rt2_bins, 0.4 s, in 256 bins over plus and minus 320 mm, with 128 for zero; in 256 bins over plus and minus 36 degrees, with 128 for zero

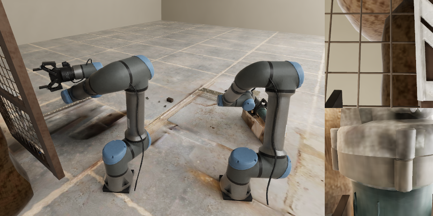R 564 -609 132, 16 -70 -70, 9 -69 71, 71. L 150 698 524, -54 84 0, -1 -1 -100, 87. Camera -706 17 900, 86 6 -51, 8 -100 0

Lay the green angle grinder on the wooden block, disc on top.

0 128 128 128 129 128 128 149 128 128 128 128 128 128 1
